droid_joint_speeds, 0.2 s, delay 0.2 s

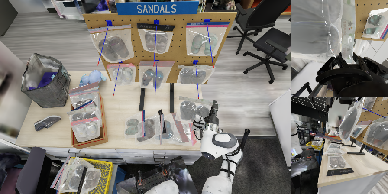R joints 7 -35 -63 -115 -154 188 -153, 339 -513 469, 76 -62 -19, 19 -8 98, 46. Camera 10 -1 1447, 48 -12 -87, -35 -94 -6

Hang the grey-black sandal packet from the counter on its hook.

[0.01, 0.00, -0.01, 0.00, 0.00, 0.00, 0.00, 0.93]
